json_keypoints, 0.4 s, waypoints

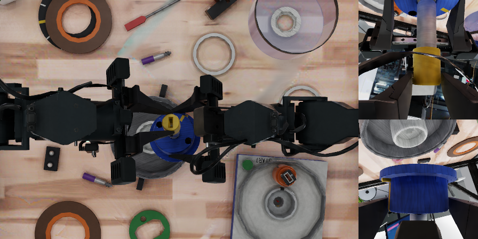R -21 10 163, -12 87 -48, -98 -1 22, 74. L -1 24 259, -2 -89 -46, 97 9 -22, 28. Camera 4 6 856, 0 0 -100, 1 -100 0
{"right": {"points": [-6.5, -94.0, 221.1, 25.0, 10.7, 152.8, -66.7, 9.5, 173.5]}, "left": {"points": [1.9, 130.4, 314.0, 22.0, 25.8, 253.8, -24.1, 21.7, 264.1]}}

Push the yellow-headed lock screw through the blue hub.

{"right": {"points": [-6.5, -93.9, 221.2, 4.4, 10.5, 157.5, -46.4, 9.8, 168.9]}, "left": {"points": [-5.0, 128.3, 284.0, 2.3, 23.0, 226.1, -17.1, 21.2, 230.5]}}
